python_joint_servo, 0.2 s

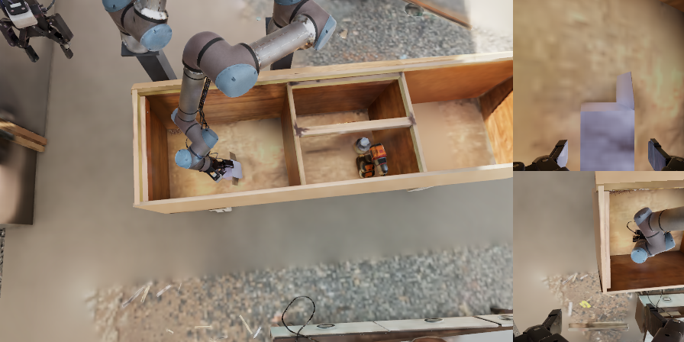R joints 45 -126 112 -94 -69 -42, 375 -363 816, 47 4 -88, -3 100 3, 88. L joints 40 -18 83 -130 -74 -58, 514 11 84, -4 48 -88, -8 87 48, 88. Camera 855 157 1488, -22 1 -97, 4 100 0
right.servo_j([0.785, -2.202, 1.946, -1.636, -1.208, -0.734])
right.gripper.move(0.088)
left.servo_j([0.692, -0.321, 1.444, -2.260, -1.298, -1.020])
left.gripper.move(0.088)

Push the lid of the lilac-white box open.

left.servo_j([0.692, -0.327, 1.444, -2.263, -1.302, -1.018])
